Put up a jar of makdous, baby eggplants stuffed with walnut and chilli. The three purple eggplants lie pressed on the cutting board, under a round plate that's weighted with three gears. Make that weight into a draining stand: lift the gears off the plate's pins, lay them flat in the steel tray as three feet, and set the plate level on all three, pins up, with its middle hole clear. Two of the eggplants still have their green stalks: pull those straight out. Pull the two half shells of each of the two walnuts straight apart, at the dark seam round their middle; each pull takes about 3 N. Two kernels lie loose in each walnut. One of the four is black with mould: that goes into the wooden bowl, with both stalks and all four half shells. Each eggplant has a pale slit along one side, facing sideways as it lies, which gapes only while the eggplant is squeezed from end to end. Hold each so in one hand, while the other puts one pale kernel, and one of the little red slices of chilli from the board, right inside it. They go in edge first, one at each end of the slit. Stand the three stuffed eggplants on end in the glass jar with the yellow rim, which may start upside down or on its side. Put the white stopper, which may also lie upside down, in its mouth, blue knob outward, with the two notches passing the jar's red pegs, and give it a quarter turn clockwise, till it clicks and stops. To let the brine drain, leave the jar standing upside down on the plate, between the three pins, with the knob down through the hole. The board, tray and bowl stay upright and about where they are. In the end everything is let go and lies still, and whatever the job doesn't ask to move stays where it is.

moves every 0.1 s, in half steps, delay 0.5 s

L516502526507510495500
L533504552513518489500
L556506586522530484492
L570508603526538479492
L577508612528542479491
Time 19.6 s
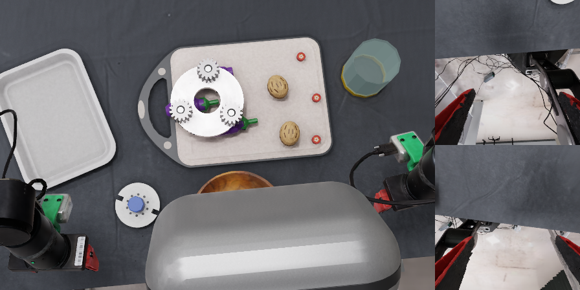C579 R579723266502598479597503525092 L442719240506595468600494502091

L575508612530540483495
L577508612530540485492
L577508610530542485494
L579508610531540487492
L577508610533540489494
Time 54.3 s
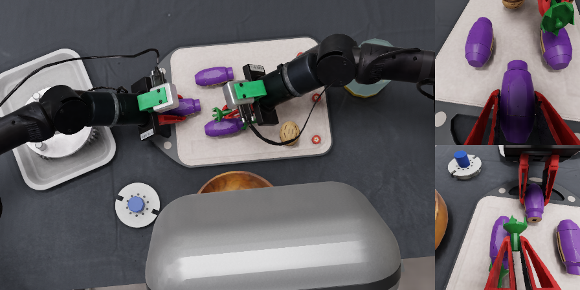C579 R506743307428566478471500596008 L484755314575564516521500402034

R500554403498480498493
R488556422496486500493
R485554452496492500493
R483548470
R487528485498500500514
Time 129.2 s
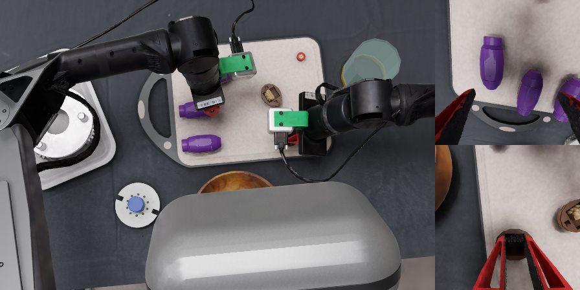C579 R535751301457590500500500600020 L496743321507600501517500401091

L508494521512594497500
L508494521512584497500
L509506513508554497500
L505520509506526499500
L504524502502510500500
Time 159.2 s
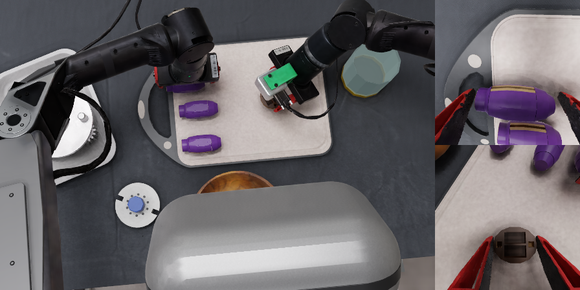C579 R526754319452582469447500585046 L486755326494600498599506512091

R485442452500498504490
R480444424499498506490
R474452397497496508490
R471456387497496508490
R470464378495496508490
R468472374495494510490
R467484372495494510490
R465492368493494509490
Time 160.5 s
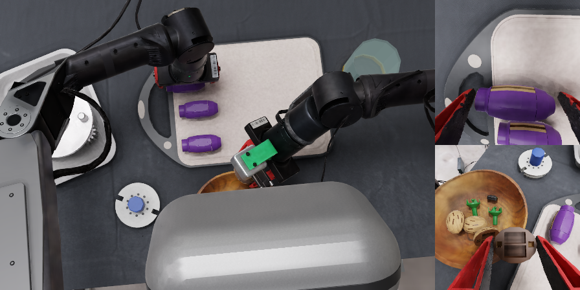C579 R513738278445576464445500583046 L486755326494600498599506512091

R487546473
R493530489500500498514
R499510492500500500514
R500500498500500500511
hold
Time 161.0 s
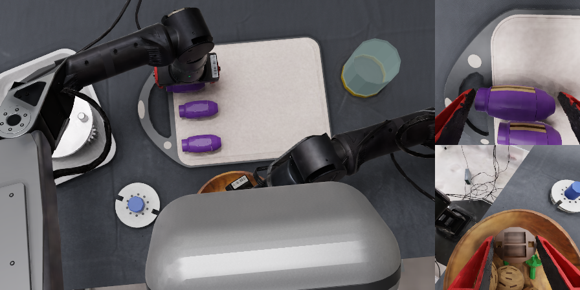C579 R505742255442571459442499581046 L486755326494600498599506512091

hold
hold
R507474507 L500474500
R515450512 L500448500
R531440529502502504500 L490440503504526482493
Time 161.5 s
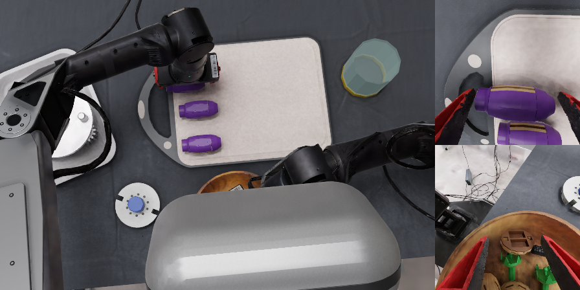C579 R503747252442570459442500581058 L486755326494600498599506512091

R550448547503508506500 L473448505508550465493
R581464574501520510506 L447472503515564453485
R603474591501526514506 L436488502521572448488
R622484605499534512507 L432496497532572445483
R626484605497536512505 L434500493538568445489
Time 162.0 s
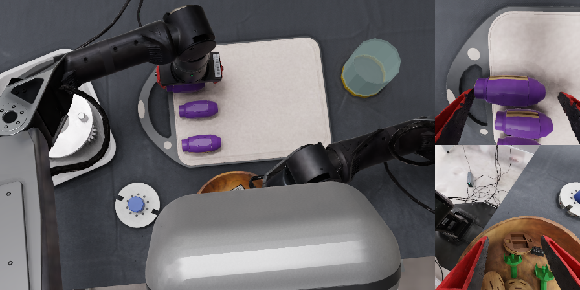C579 R504741252442569458442501581058 L488750325497600499600503507090

R626486603497536514506 L437502492541560452485
R626486605497536514505 L444500494545554454490
R626486603497536512507 L450500497546544458487
R623482601497536512505 L452502497544536460491
R621480599495536514506 L462508496544530464488
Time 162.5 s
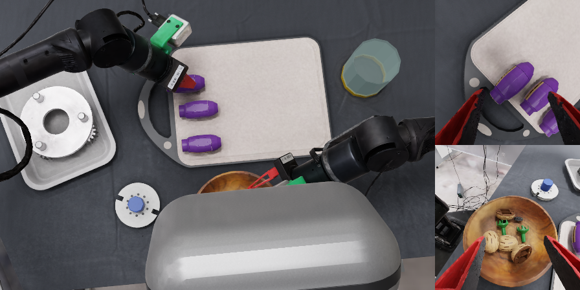C579 R522731267427559466454494589066 L482743326543590505573468439066

R621480599494536516500 L470516499544524466492
R619480594494534516506 L494528499522512480500
R617480592494532516505 L514536501
R616496588496530516507 L528524499
R614510588496530516505 L530516499
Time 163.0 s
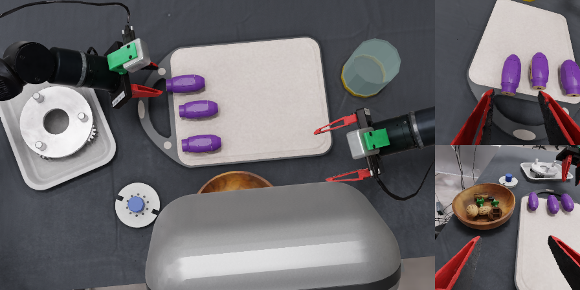C579 R548726289412545484478492597075 L473741324579561508519487403045

R599546576494524516505 L516510500
R586576567494520516500 L506504501
R555590550492514515500 L502500500
R536590538493510513500
R502564522495506510500
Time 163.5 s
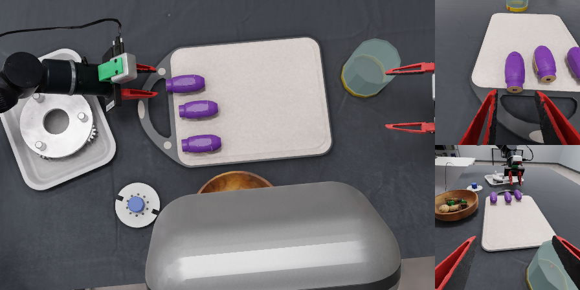C579 R575722313405530507505494600085 L472747324586550509511499401039

R475542514497502506500
R465518507
R473508507
R483502504
R494500503
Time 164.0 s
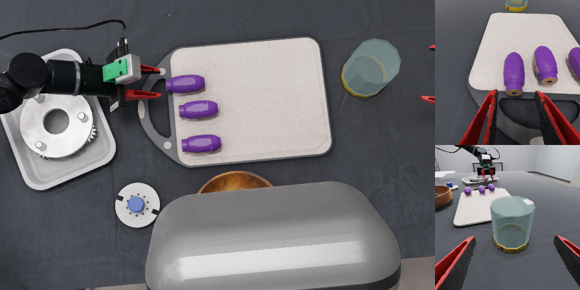C579 R596737327404520521521498598088 L473748324586550509511499401039

R496498502
R498498502
R498498502
R498498502
hold
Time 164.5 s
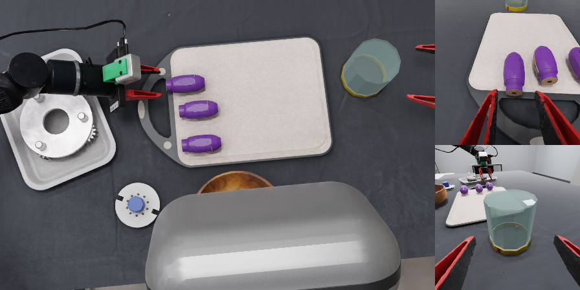C579 R591741329404518521521500598088 L473748324586550509511499401039

R476500504500494500500 L510514501
R453502507500488500500 L520524502502498500500
R439504510500488500500 L526526503
R438502514502490502500 L522522500
R444504513502494500500 L516520502
R445506511 L516520502
R451504507 L510512501500498500461
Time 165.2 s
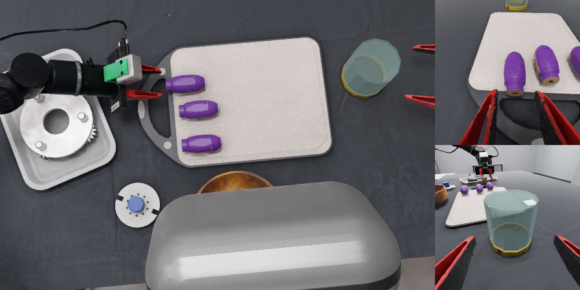C579 R589742329403518519519500598088 L474749325586550510512500401039

R457504506 L504506500500500500461
R474502503500498502472 L498502500500500500476
R488498501500498502472
R496498500500500500475
R498498500500500500475
